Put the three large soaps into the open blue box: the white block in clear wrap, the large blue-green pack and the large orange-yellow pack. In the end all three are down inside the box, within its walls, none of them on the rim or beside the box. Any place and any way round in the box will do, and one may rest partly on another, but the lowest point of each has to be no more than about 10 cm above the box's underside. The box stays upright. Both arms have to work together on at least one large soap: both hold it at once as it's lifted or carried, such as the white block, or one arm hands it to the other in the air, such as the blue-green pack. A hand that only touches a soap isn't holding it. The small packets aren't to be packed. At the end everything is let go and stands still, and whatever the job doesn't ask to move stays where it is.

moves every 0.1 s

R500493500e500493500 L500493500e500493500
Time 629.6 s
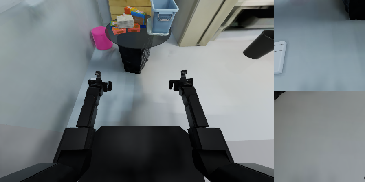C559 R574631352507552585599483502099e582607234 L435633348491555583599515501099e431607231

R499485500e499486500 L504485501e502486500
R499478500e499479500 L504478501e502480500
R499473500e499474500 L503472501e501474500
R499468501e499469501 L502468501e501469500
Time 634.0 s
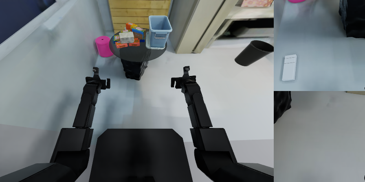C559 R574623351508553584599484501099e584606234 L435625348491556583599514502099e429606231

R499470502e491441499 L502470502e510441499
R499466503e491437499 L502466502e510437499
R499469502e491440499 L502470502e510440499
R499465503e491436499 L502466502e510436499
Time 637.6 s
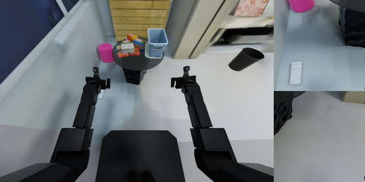C559 R574623351508553584599484501099e584606234 L435625348491556583599514502099e429606231

R499466502e491437499 L502466502e510438499
R499469502e491440499 L502470502e510441499
R499470503e491442499 L502471502e510442499
R499473503e491445499 L502474502e510445499
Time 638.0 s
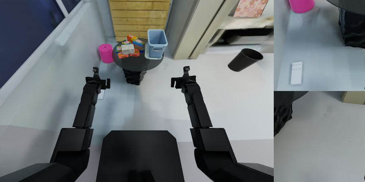C559 R574623351507553585599484501099e584606234 L435625348491556583599514502099e429606231

R499476502e491448499 L502476502e510448499
R499479502e491451499 L502480501e509451499
R500483501e491454499 L502483501e509454499
R500485500e492456499 L502484500e509457499
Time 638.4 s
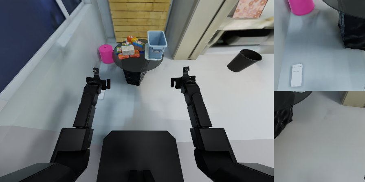C559 R574624352507552585599483502099e584607234 L435627348491555583599514501099e429606231

R500484500e492459499 L502483500e508459499
R498484500e492462499 L502483500e508462499
R498484500e493465499 L502483500e508465500
R500483500e495468499 L503484500e507468500
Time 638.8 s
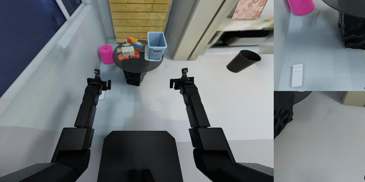C559 R574627352507552585599483502099e583607234 L436630348491555583599515501099e430607231

R501483500e496470499 L501483500e505470500
R501483500e496473499 L500483500e503473500
R500484499e497476499 L499483500e503476500
R500484499e499478499 L500483500e502478500
